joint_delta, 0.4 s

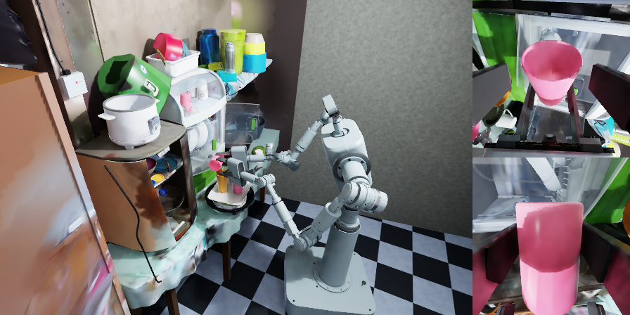R joints -38 96 51 -104 -41 69 132, 751 -92 339, 98 -9 -15, -15 1 -99, 64. L joints -130 -101 134 -108 9 46 -107, 725 -14 345, 78 -61 -14, 17 -1 99, 88. Base. Camera 461 1327 1238, 11 -85 -52, -99 -13 0

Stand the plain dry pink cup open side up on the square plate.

R509495493500504508510496 L471502507547504473465501 B500500500
